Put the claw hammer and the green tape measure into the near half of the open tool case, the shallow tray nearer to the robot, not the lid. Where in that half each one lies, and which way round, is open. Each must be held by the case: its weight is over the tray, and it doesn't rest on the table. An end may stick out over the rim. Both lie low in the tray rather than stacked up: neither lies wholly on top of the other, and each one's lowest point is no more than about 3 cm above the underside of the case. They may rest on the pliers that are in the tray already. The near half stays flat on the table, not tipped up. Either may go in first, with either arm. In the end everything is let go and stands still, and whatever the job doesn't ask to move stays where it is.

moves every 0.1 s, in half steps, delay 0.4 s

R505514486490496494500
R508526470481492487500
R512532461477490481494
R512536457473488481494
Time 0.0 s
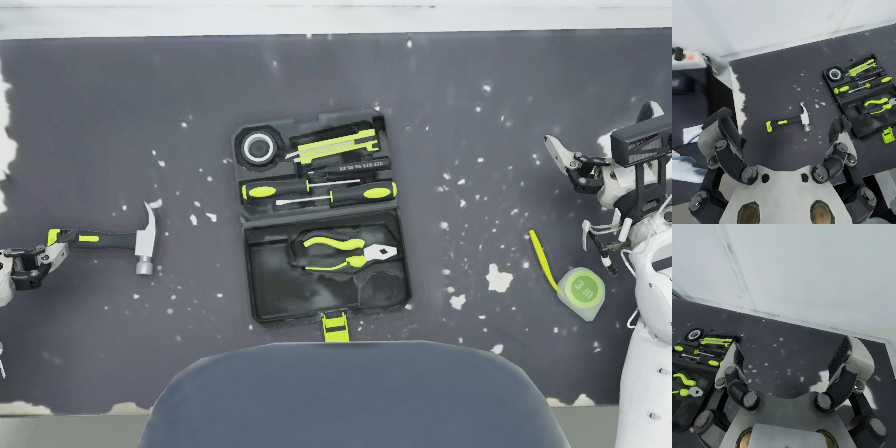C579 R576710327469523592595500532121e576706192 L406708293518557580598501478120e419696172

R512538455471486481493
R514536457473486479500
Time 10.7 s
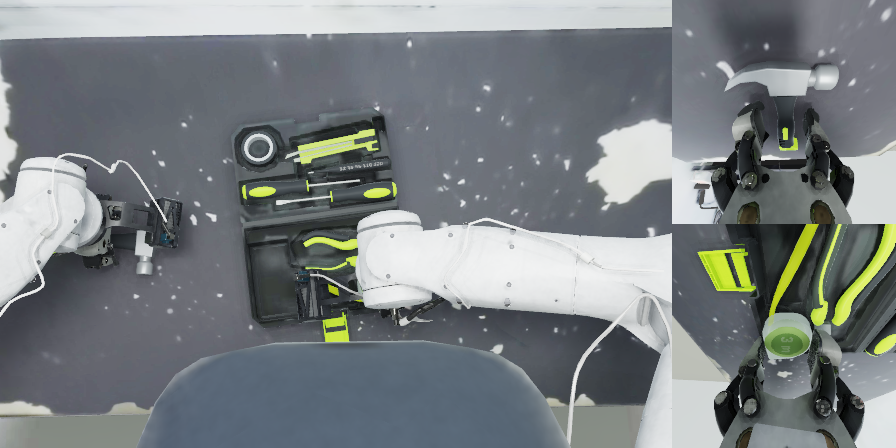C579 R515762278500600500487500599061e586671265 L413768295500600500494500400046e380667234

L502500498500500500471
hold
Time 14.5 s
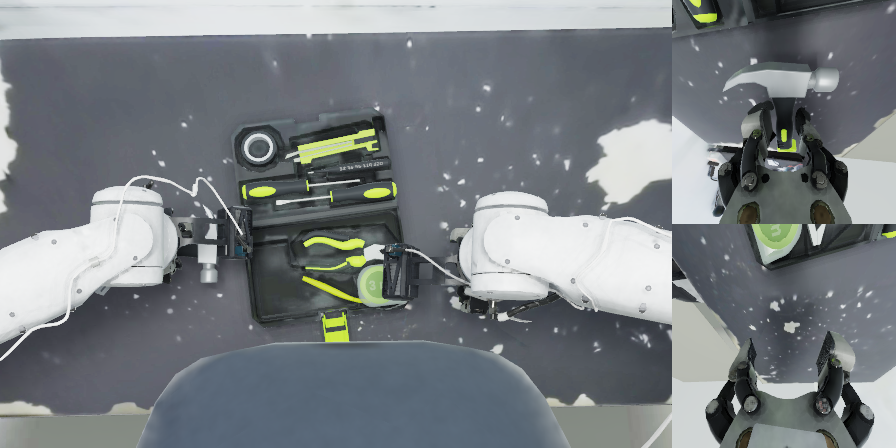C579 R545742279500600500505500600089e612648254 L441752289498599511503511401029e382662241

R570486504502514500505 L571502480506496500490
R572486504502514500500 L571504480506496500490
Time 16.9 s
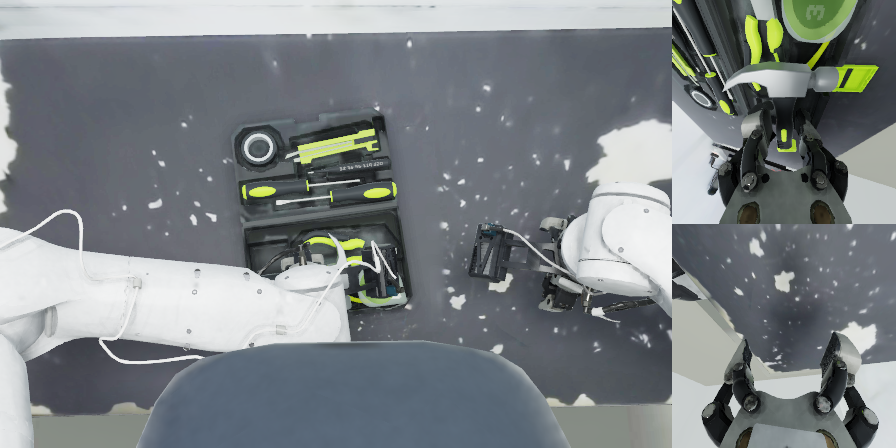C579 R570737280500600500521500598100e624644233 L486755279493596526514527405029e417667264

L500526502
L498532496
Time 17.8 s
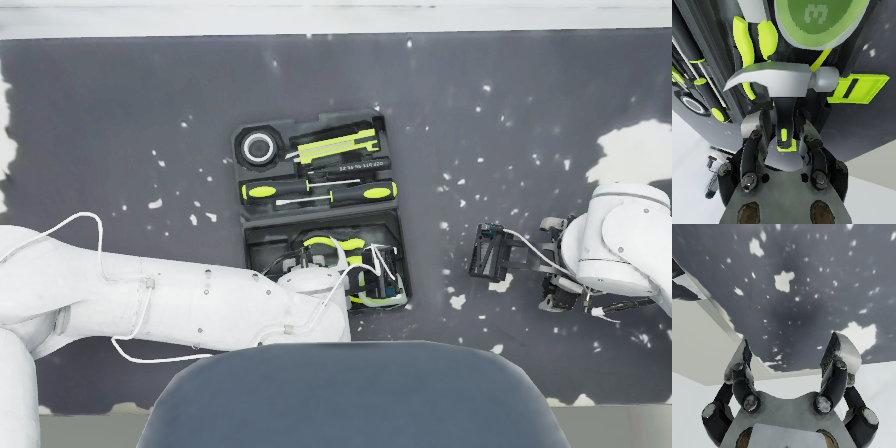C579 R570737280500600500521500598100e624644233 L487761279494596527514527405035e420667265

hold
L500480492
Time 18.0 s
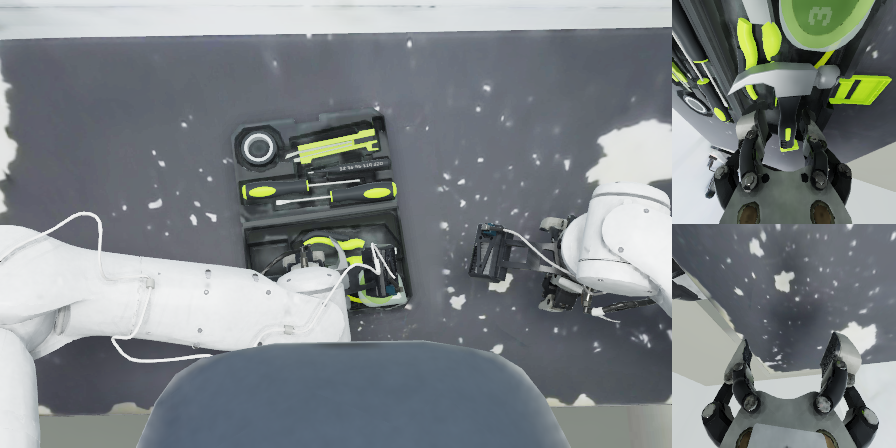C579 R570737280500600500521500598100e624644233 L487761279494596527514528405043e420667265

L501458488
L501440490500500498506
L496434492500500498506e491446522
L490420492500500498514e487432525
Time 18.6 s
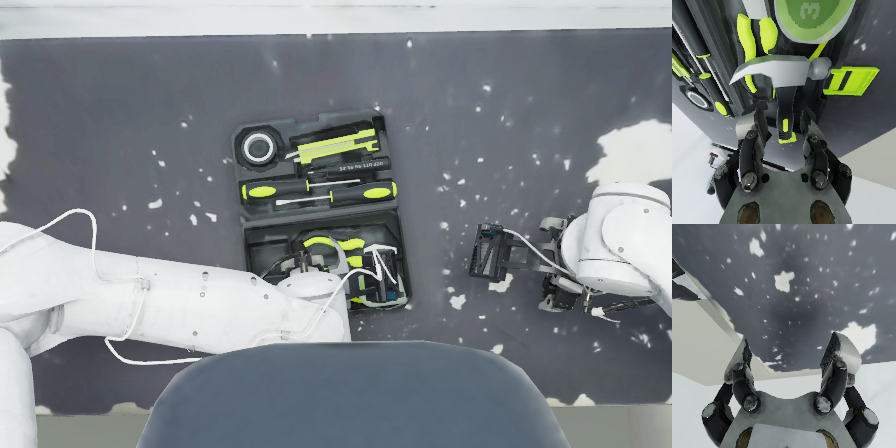C579 R570737280500600500521500598100e624644233 L486755277493596527514527405044e419664266

L486408491502502498512
L494444498502500498506e492450508
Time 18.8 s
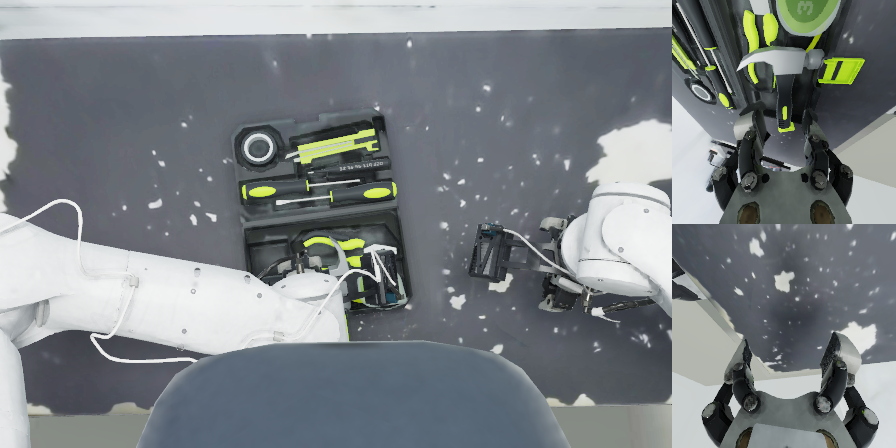C579 R570737280500600500521500598100e624644233 L486749275493596526514526405050e417659268

L500482502e504470508
L500498506
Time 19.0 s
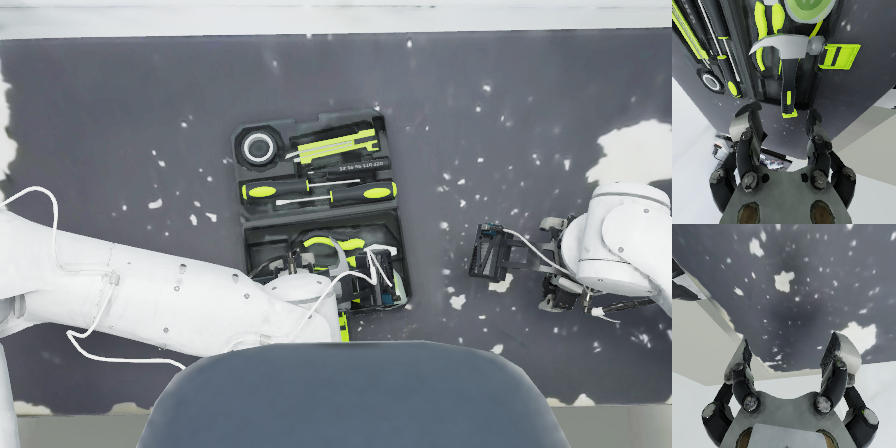C579 R570737280500600500521500598100e624644233 L484740274493596526514527405060e415653269

hold
hold
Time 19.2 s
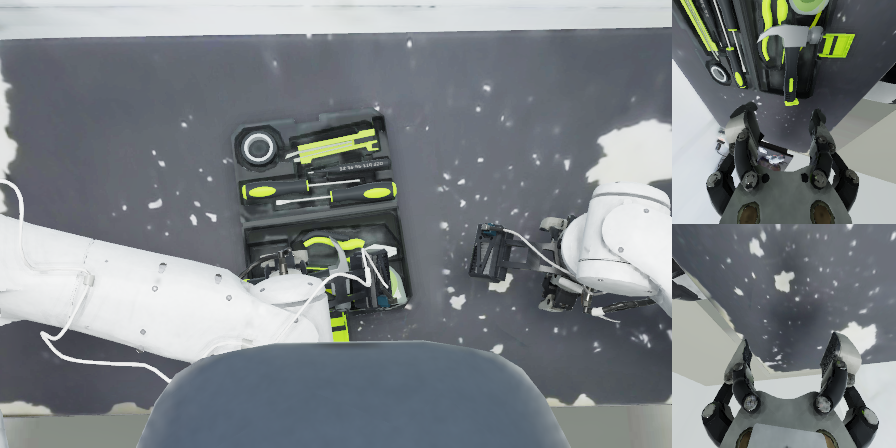C579 R570737280500600500521500598100e624644233 L482732273493596526514527405069e413649270

hold
hold
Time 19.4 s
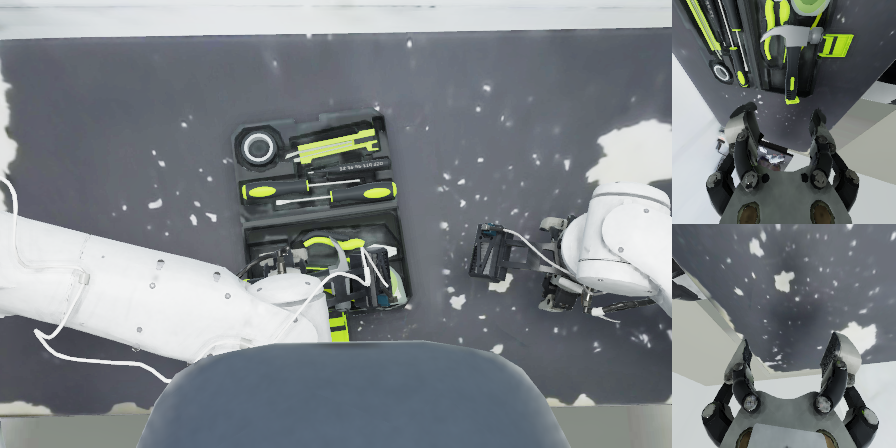C579 R570737280500600500521500598100e624644233 L482730274494596527514527405069e413646270

hold
hold
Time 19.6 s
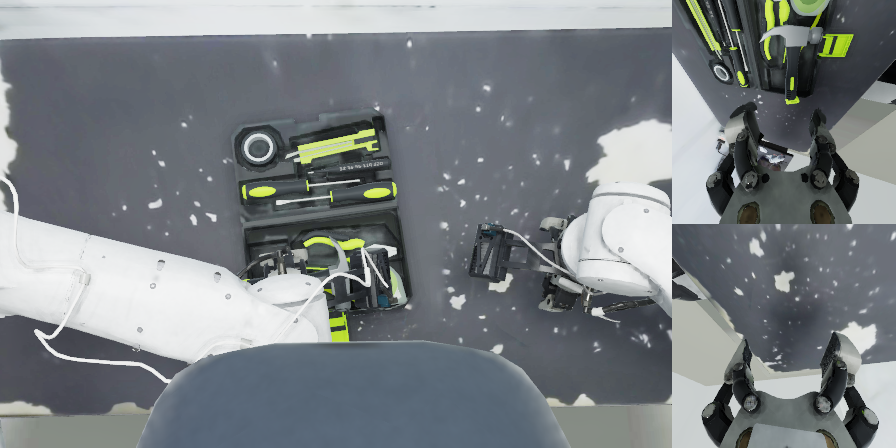C579 R570737280500600500521500598100e624644233 L482730274494596527514527405069e413646270

hold
hold
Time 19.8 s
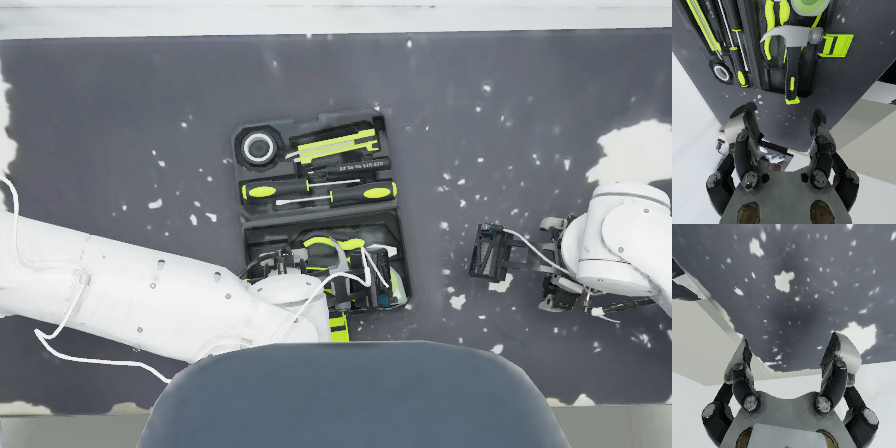C579 R570737280500600500521500598100e624644233 L482730274494596527514527405069e413646270

hold
hold
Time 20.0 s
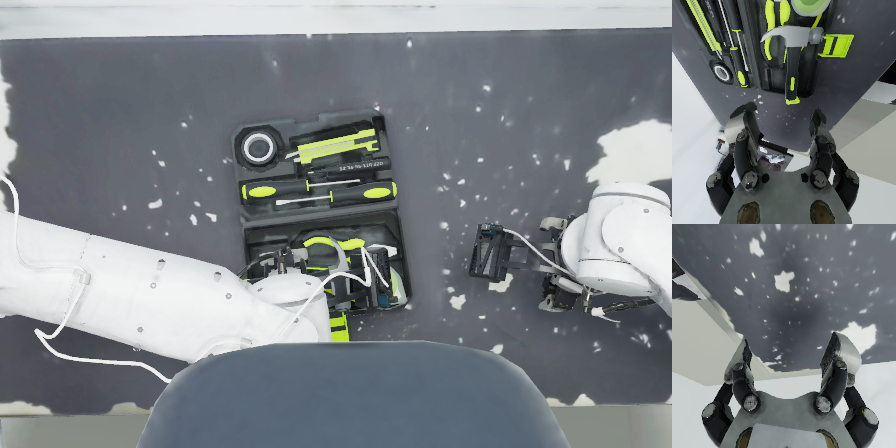C579 R570737280500600500521500598100e624644233 L482730274494596527514528405069e413646270

hold
hold
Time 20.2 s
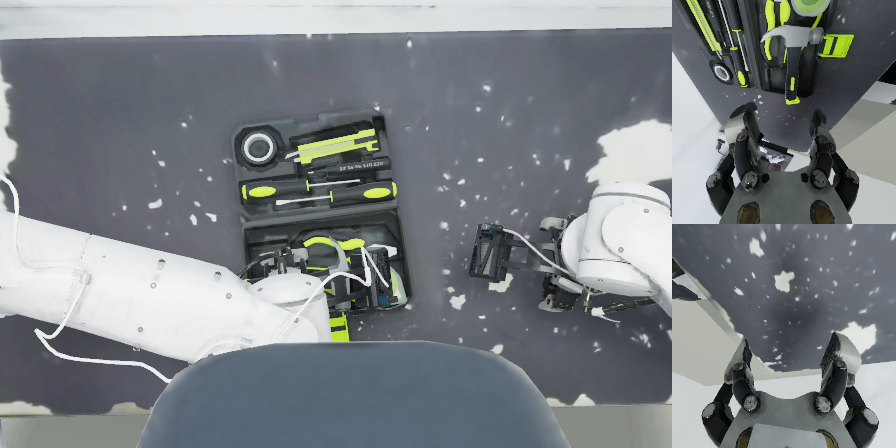C579 R570737280500600500521500598100e624644233 L482730274494596527514528405069e413646270

hold
hold
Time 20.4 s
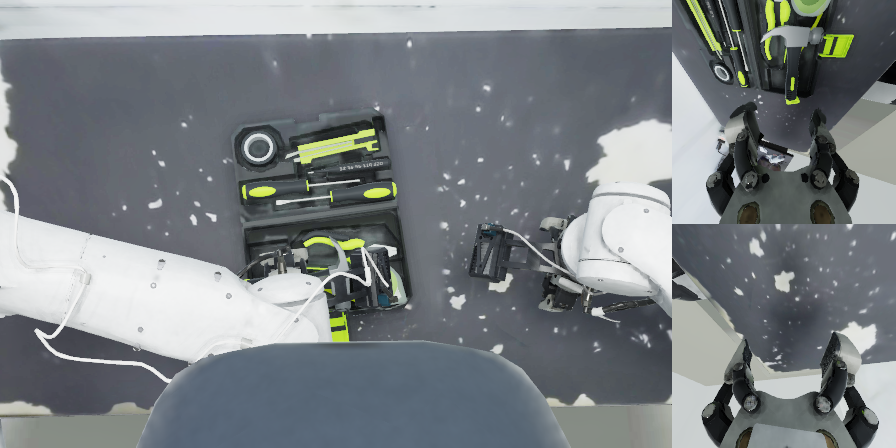C579 R570737280500600500521500598100e624644233 L482730274494596527514528405069e413646270

done
